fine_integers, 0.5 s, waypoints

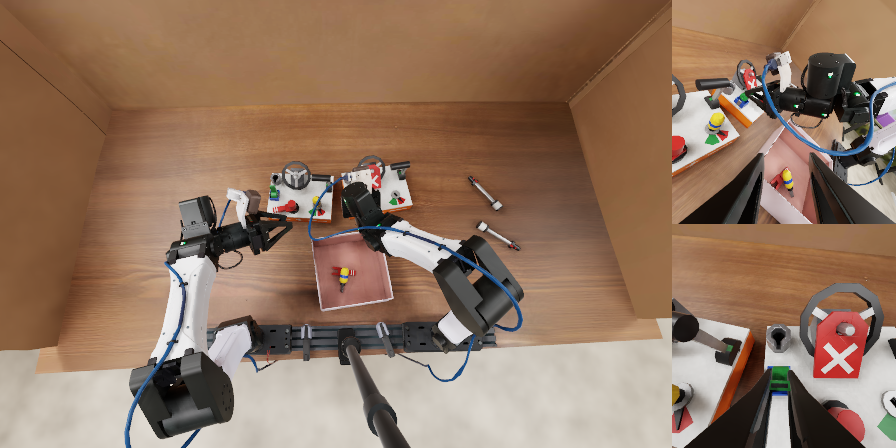R 394 -30 94, 77 12 -62, 15 -99 -1, 14. L 257 146 222, 36 -89 -28, -64 -46 62, 37. Camera 31 33 899, 31 -1 -95, -2 -100 0
39369,-3001,9444,-27629,-1974,-13289,1433,25703,14556,22244,18943,-4705,8592,3735

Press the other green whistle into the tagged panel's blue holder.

38603,-2990,7569,-27828,-2268,-12902,0,25719,14564,22232,18911,-4749,8617,3800
